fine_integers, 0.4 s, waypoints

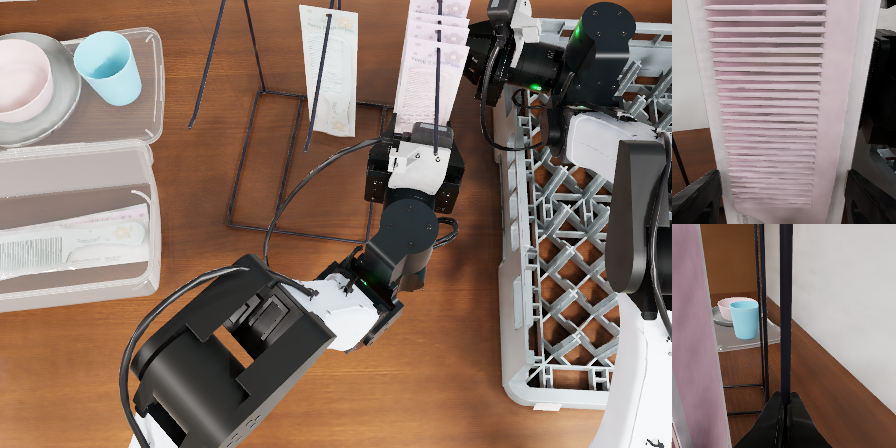R 543 -125 172, 35 94 0, 93 -35 3, 4. L 436 -97 152, 97 -22 -4, -22 -97 0, 60. Camera 32 25 892, 36 -2 -93, -5 -100 0
54342,-12509,17235,-14636,-10448,-14914,420,43634,-9704,15225,21424,-2380,20614,6035

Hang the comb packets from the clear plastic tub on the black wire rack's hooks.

54337,-12512,17237,-14628,-10460,-14920,0,44807,-9876,14753,21575,-2558,20452,1938
